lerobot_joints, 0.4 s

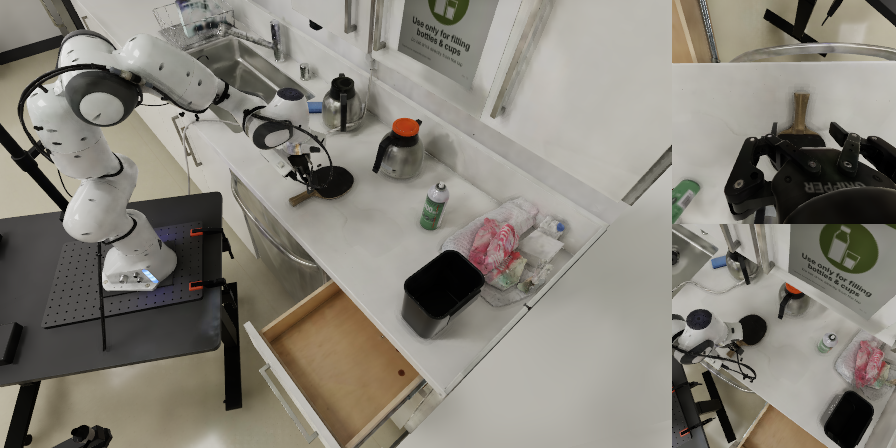R joints -14 8 28 -133 -7 141 -9, 507 126 71, 1 -1 -100, -45 89 -2, 88. Camera 435 -736 980, 13 59 -79, 98 -21 0
{"j1.pos": -13.7, "j2.pos": 8.1, "j3.pos": 27.8, "j4.pos": -132.6, "j5.pos": -7.1, "j6.pos": 140.7, "j7.pos": -8.7, "grip.pos": 100}

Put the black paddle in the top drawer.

{"j1.pos": -12.8, "j2.pos": 16.7, "j3.pos": 26.3, "j4.pos": -131.0, "j5.pos": -12.5, "j6.pos": 146.2, "j7.pos": -5.6, "grip.pos": 100}
